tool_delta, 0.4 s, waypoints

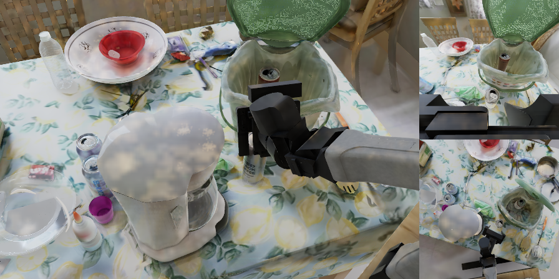R 111 645 510, -13 52 85, 99 0 16, 74. Camera 866, 0 79 62, 100 0 0

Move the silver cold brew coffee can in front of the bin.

R474503519489504508500
